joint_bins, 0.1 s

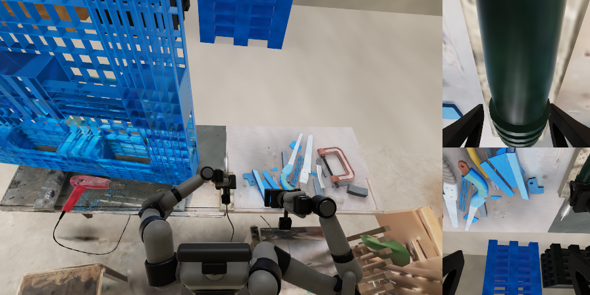R joints 51 80 113 -139 23 -68 -91, 276 -246 335, 55 2 -84, -1 100 1, 89. L joints -34 17 -52 -92 -71 -36 -71, 456 -52 54, 24 -11 -96, 0 99 -11, 55. Camera -133 -11 1250, 57 -1 -82, 1 -100 1

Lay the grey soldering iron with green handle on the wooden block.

128 128 128 128 128 128 128 252 127 130 128 122 132 129 124 158
